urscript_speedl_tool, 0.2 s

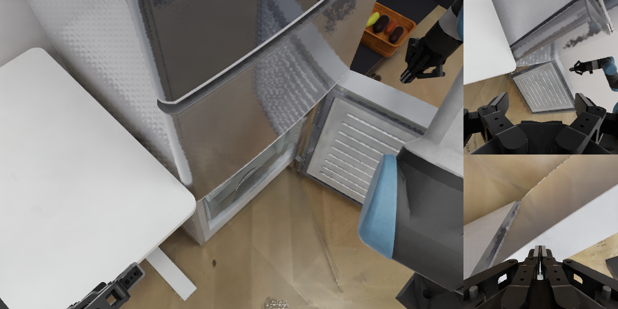R 447 803 639, -29 95 -10, 33 1 -94, 2. L -147 539 92, 46 51 72, 63 -76 13, 85. Camera 757, 0 89 46, 100 0 0

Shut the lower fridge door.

speedl(in_tool([0.047, -0.028, 0.017, 0.00, 0.00, 0.00]), a=5) # right
rq_move(249) # right
speedl(in_tool([0.000, 0.000, 0.000, 0.00, 0.00, 0.00]), a=5) # left
rq_move(0) # left
